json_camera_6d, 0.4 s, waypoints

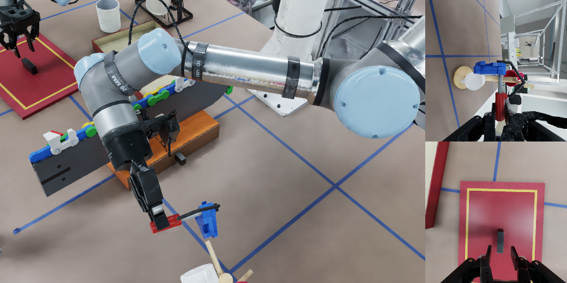R -593 -286 1289, -7 66 75, -68 52 -52, 45. L -90 140 705, 42 89 -19, 26 -32 -91, 20. Camera 904, 7 -66 -75
{"right": {"position": [-0.593, -0.286, 1.289], "rotation": [0.729, 0.545, -0.415, -0.682, 0.519, -0.516], "gripper": 0.045}, "left": {"position": [-0.090, 0.140, 0.705], "rotation": [0.868, -0.333, 0.369, 0.264, -0.321, -0.910], "gripper": 0.020}}

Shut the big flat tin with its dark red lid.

{"right": {"position": [-0.593, -0.286, 1.289], "rotation": [0.729, 0.544, -0.416, -0.682, 0.519, -0.516], "gripper": 0.045}, "left": {"position": [-0.078, 0.160, 0.677], "rotation": [0.879, -0.448, 0.163, -0.004, -0.349, -0.937], "gripper": 0.000}}
